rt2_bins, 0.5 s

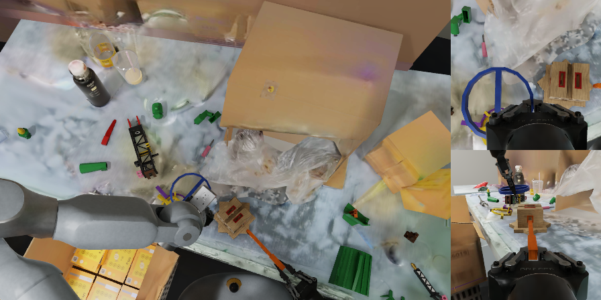R 187 -126 39, 73 63 -25, 65 -76 -2, 16. L 358 88 105, 31 -15 -94, -67 -73 -10, 6. Camera 151 36 1158, 34 -1 -94, -4 -100 0

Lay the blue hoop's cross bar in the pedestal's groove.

0 128 128 128 128 128 128 255 105 87 130 127 141 118 255
